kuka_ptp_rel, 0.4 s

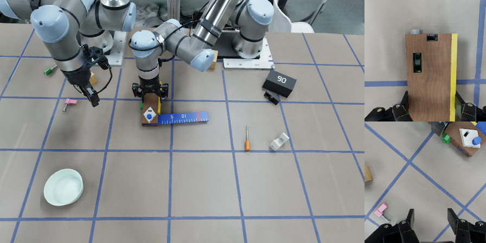R joints 84 -95 124 -119 -90 -136, 419 -286 152, 0 0 -100, 76 65 0, 59. L joints -131 -116 -111 -44 91 140, 331 -85 20, 1 1 -100, 1 100 1, 71. Camera 891 -2 803, -51 5 -86, 1 100 5

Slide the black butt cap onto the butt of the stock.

R: GRIP(59.4)
L: PTP_REL {A1 -0.09, A2 2.44, A3 1.12, A4 -3.66, A5 0.01, A6 -0.07}
L: GRIP(87.2)
